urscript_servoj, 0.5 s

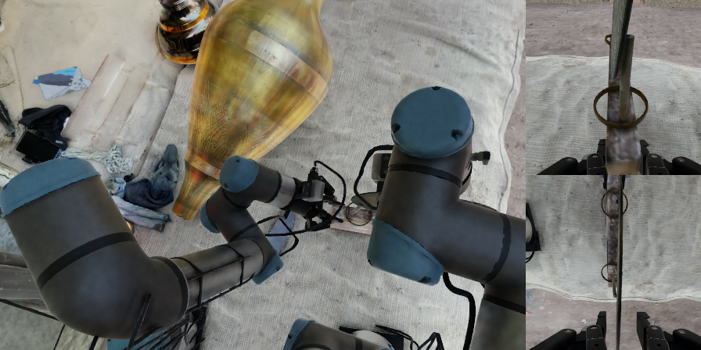R joints 79 -116 105 -87 -114 81, 328 -285 405, 4 -42 -91, 100 -4 6, 35. L joints 42 -73 137 -194 -123 -147, 342 -141 126, -4 -76 -64, -100 5 0, 34. Camera 131 -29 1030, 30 9 -95, 13 -99 -5
servoj([1.3826, -2.0220, 1.8406, -1.5138, -1.9893, 1.4122]) # right
rq_move(152) # right
servoj([0.7413, -1.2680, 2.3884, -3.3902, -2.1450, -2.5678]) # left
rq_move(156) # left

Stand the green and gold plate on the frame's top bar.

servoj([1.4840, -1.9480, 1.5591, -1.2611, -1.9995, 1.5233]) # right
servoj([0.7575, -1.2998, 2.3969, -3.3584, -2.1552, -2.5529]) # left
rq_move(74) # left
